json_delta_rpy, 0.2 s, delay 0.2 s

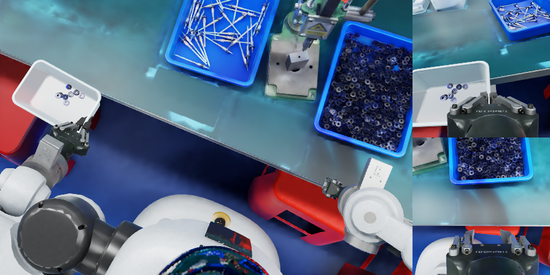R 293 -199 110, 24 1 -97, 3 -100 0, 51. L 207 395 67, 70 4 -71, -8 -99 -14, 3. Camera 92 39 1241, 16 7 -99, 42 -91 0

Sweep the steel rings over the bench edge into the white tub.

{"left": {"position": {"x": 50.6, "y": 15.0, "z": 1.5}, "rotation": {"roll": 0.7, "pitch": 0.0, "yaw": 0.4}, "grip": 0.00}}
